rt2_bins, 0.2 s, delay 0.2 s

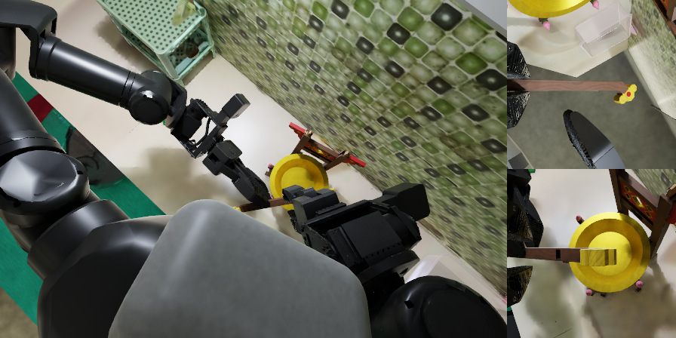R 217 -9 309, 0 26 -96, -49 -84 -23, 25. L 195 31 251, -6 -100 -6, -49 -3 87, 12. Camera 160 37 851, 11 10 -99, 67 -74 0

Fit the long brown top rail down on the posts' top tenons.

0 128 128 128 128 128 128 182 128 129 127 129 127 128 255
